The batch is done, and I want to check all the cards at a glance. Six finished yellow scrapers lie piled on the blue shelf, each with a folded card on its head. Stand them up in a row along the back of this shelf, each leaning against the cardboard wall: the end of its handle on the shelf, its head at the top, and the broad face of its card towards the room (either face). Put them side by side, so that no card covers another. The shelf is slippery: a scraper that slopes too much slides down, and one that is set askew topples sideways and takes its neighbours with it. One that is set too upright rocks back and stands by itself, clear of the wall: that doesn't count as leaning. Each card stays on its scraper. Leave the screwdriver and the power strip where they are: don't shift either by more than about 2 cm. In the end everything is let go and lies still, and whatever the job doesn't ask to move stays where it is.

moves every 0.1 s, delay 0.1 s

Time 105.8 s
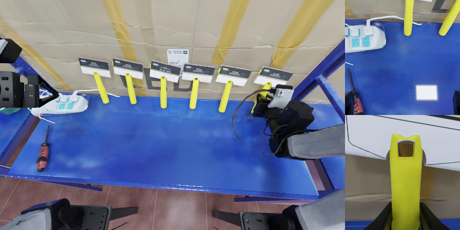C558 R590614345511523597599500489025 L413568310503582557600500495096

R497498504
R497498503
R497498503
R497498503
R496498503
R497498503
R497498503
R497498503
R497498503
R497498503
R497498503
R497498502
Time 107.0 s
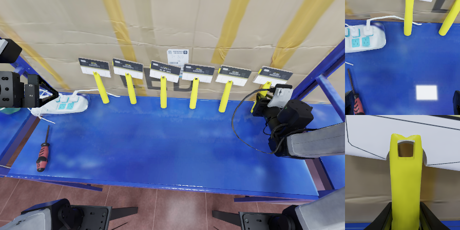C558 R589614346511523597599499489025 L413568310503582557600500495096

R499498500
hold
hold
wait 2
R500499500501500500535
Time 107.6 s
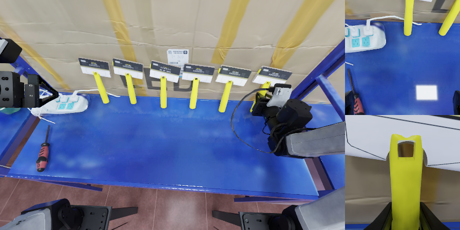C558 R589614347510523597599499489025 L413568310503582557600500495096

R500499500501500500535
R500499500501500500521
R500498500
R500497500
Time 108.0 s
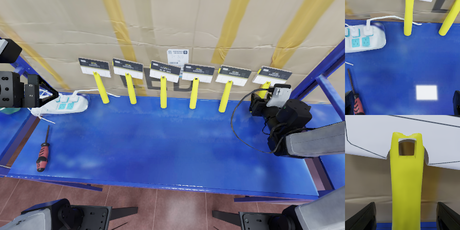C558 R589615347510523597599499490060 L413568310503582557600500495096

R500497500
R500496492
R499494485
R499492475
R498486469
R498475463503500500500
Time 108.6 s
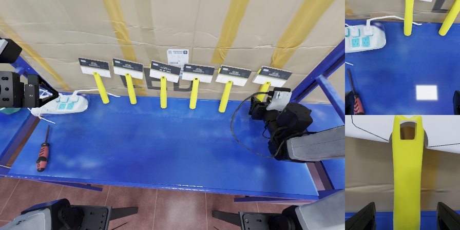C558 R588616342510525596599499490060 L413568310503582557600500495096

R498469458502500500500
R498457459496500500520
R499453461489499501520
R498461461479498502525
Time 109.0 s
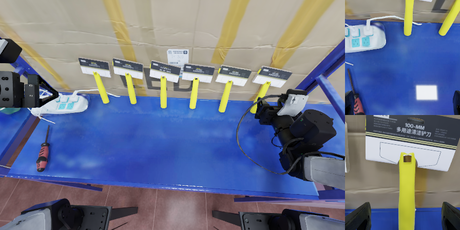C558 R586600331510519598599499490074 L413568310503582557600500495096

R497477459470497502515
R497508460465498502511
R496530461465498503500
R497538464469498503500
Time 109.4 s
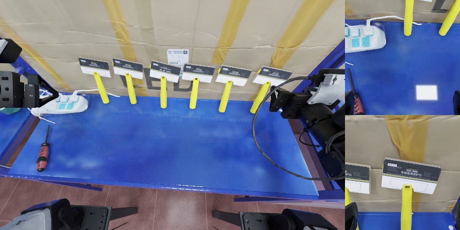C558 R585581323508529595600498492096 L413568310503582557600500495096

R498530470476498502500
R499513476485499501500
R499503481491499500500
R499499484494499500500
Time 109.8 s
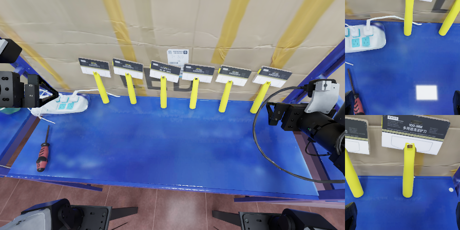C558 R584590315506551586600499493097 L413568310503582557600500495096

R499498486495499500500
R499497486495499500500
R499495488496499500500
R500494491
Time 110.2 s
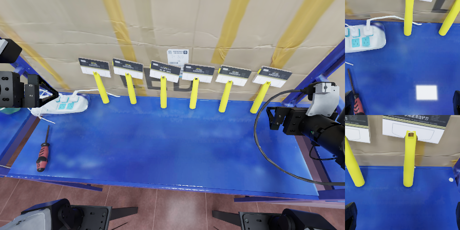C558 R584591312506557582600499494097 L413568310503582557600500495096

R500495494
R500495496
R501494497
R501493497
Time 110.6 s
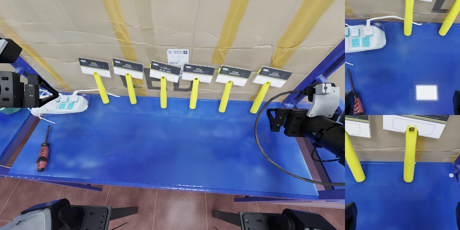C558 R584592311505559580600499494097 L413568310503582557600500495096

R501493498
R501492498
R501492498
R501492498
R501492498
R501492498
R501492498
R501493499
R501495499
hold
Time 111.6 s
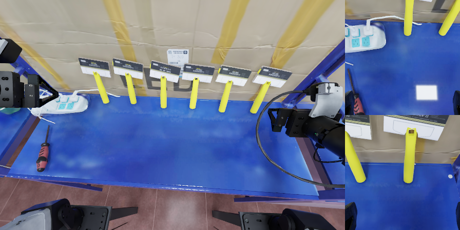C558 R584590310505558581600499495097 L413568310503582557600500495096

hold
hold
hold
hold
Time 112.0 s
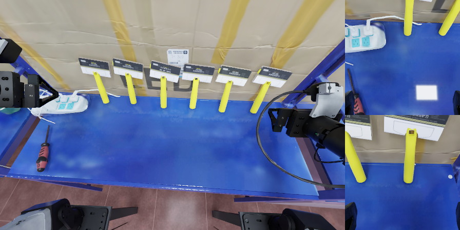C558 R584590310505558581600499495097 L413568310503582557600500495096

hold
hold
hold
hold
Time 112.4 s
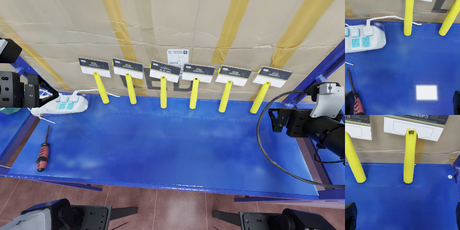C558 R584590310505558581600499495097 L413568310503582557600500495096

hold
hold
hold
hold
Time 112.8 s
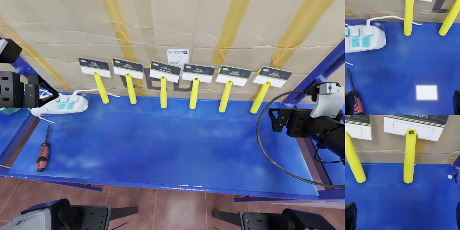C558 R584590310505558581600499495097 L413568310503582557600500495096

done
